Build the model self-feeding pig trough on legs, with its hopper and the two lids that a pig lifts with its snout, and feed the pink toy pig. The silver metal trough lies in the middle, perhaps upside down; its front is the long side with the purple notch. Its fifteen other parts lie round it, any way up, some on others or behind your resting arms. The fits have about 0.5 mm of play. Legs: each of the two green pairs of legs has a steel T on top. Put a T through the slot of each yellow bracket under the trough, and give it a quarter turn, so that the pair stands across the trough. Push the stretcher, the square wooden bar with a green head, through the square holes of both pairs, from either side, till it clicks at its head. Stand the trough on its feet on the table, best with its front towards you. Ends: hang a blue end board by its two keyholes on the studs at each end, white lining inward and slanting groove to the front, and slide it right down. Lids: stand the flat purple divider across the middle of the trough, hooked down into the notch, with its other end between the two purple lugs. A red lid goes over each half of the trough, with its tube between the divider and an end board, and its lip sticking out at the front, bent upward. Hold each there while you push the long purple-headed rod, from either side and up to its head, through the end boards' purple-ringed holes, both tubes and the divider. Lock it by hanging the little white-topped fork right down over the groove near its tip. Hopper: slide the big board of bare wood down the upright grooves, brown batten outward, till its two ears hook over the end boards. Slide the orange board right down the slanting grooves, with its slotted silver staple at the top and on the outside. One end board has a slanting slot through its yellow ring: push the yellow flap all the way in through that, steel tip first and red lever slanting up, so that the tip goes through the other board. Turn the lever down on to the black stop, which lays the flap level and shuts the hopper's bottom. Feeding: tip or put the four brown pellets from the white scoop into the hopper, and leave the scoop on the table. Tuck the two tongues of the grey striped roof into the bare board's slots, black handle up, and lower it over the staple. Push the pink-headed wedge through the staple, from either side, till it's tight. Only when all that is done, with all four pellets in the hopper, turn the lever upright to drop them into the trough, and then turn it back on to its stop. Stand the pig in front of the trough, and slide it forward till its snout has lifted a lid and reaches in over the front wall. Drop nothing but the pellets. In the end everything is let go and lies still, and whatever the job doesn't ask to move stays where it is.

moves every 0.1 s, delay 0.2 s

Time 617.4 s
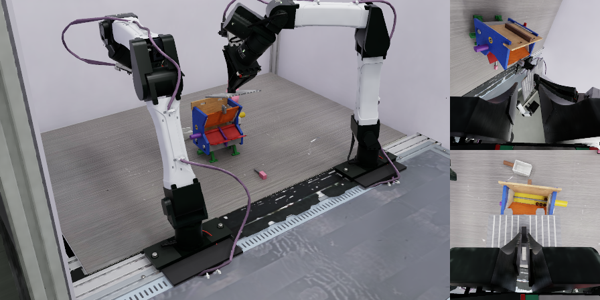C530 R505630559455573551581509558008 L470628560564561548535422552035

R488514516505508495493 L499498499
R488507517505504497493
R494499516506503498493
R496496514505503499493
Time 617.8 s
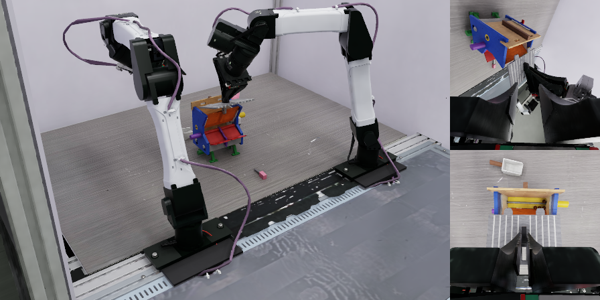C530 R501637561463575554585503553008 L471627560564560548534422552035

R496496511505502499493
R496495510505502500493
R496495510505502500493
R496495510505502500493
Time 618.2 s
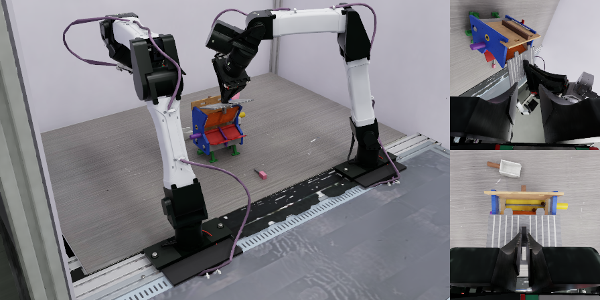C530 R501638562464575555585503552008 L471627560564560548534422552035

R497495509505502500493
R499497508504502499493
R501498505503501499493
R502499503
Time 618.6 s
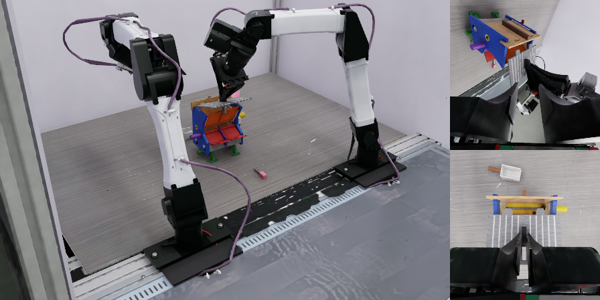C530 R499637563464573557586502551008 L471627560564560548534422552035

R503500501
R503501500
R503501499 L500502501
R503501499 L500502501
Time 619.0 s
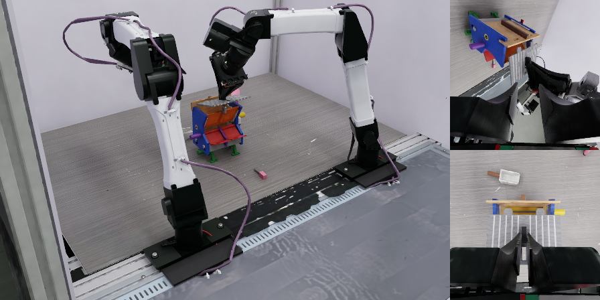C530 R499636564464572559586501551008 L471626560564560548535421551035

R503501499 L500502501
R502501499 L499502501
R502501499 L499502501
L499502500
L499502500
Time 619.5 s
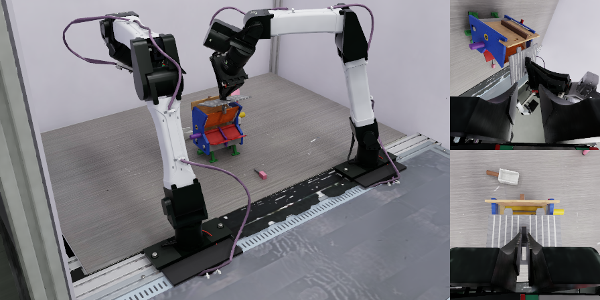C530 R500636564465573559586500551008 L471626560564560548535421551035

L499502500
hold
hold
hold
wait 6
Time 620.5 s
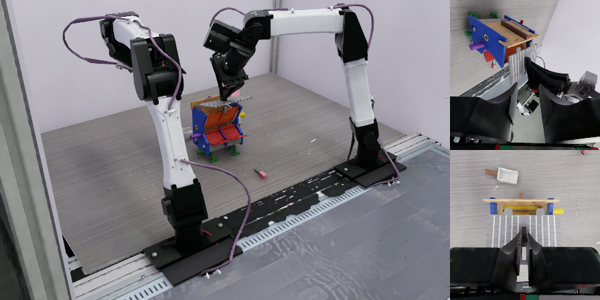C530 R500637564465573559586500551008 L471626560564560548535421551035

R497500500
R494501501500500502493
R492502502
R490502502
R490503503
R491504504
R491504503
R492504502
R492504501
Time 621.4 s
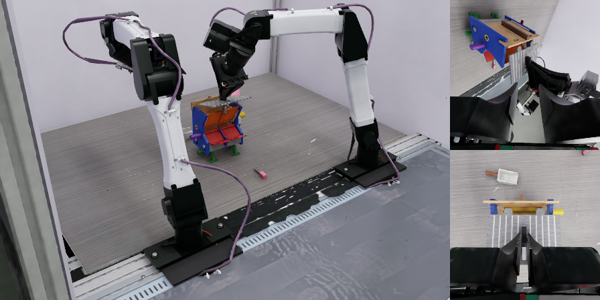C530 R499637565465572559586500551008 L471626560564560548535421551035

R493504501
R493505501
R493505500
R495505500
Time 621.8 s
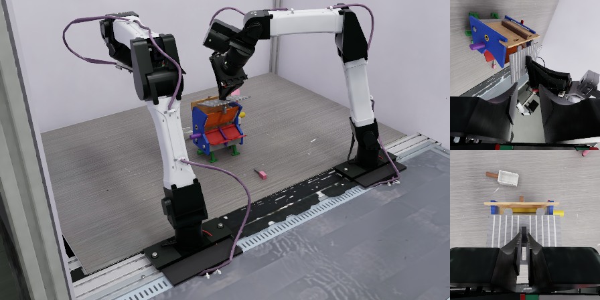C530 R499636566464572559586501551008 L471626560564560548535421551035

R497505499
R498504499
R499502499
hold
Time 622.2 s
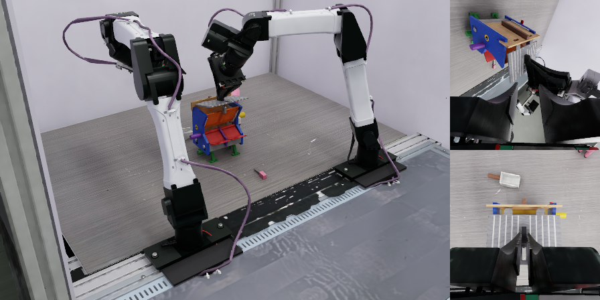C530 R498638566464572559586501551008 L471626560564560548535421551035

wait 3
R500500501500501499493
R500501502
R500501502
R500498502
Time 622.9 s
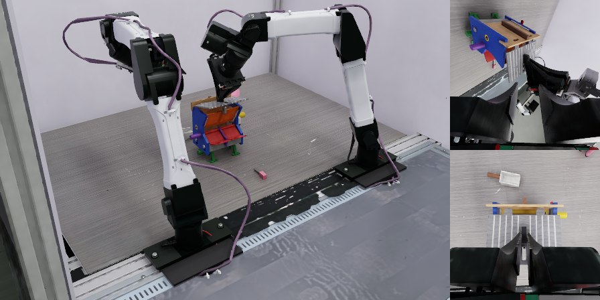C530 R497639566465572559586500551008 L471626560564560548535421551035

R500496501
R500496501
R500496501
R501497501
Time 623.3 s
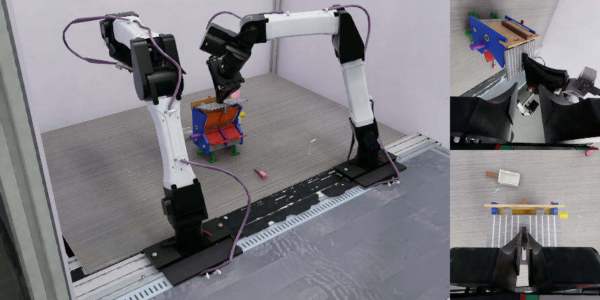C530 R497639566465573559586500551008 L471626560564560548535421551035

R502498501
R502499501
hold
hold
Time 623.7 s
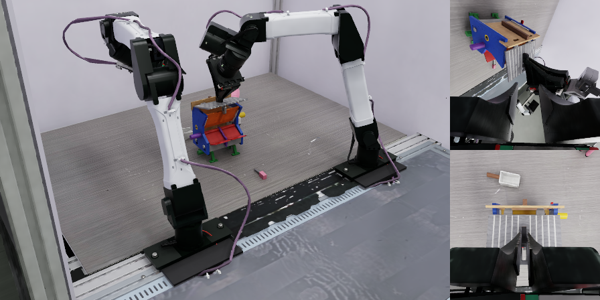C530 R497639566465573559586500551008 L471626560564560548535421551035

hold
hold
R499500501
R498500502
R498500501
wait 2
